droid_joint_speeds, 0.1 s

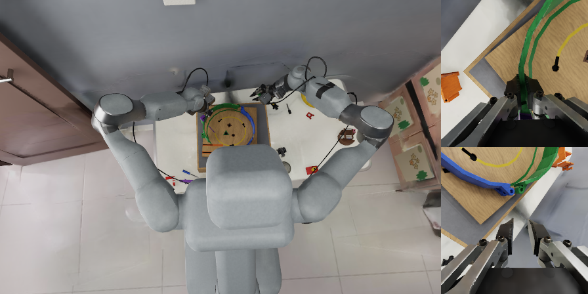R joints 24 40 -76 78 2 28 -38, 577 -144 198, 23 54 -81, 55 61 57, 23. L joints -36 -60 99 -90 -116 34 -15, 526 89 127, 19 -18 -96, -63 -77 2, 6. Camera -43 50 1316, 31 -1 -95, -5 -100 0

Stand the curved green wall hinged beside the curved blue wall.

[0.00, 0.00, 0.00, 0.00, 0.00, 0.00, 0.00, 0.76, 0.00, -0.08, 0.10, 0.09, -0.02, -0.08, 0.07, 1.00]
